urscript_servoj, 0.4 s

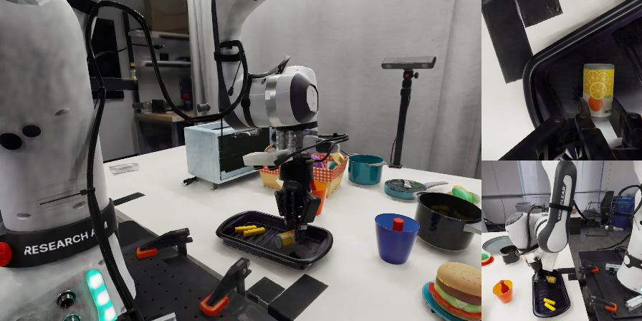R joints -18 22 9 -143 -29 151 38, 391 -71 38, -22 -15 -96, 31 93 -22, 25. Camera -70 -396 360, 66 70 -27, 71 -70 -4
servoj([-0.3091, 0.3779, 0.1605, -2.4951, -0.4981, 2.6270, 0.6609])
rq_move(181)

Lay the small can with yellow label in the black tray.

servoj([-0.2836, 0.4116, 0.1338, -2.4799, -0.5254, 2.6496, 0.7118])
rq_move(255)
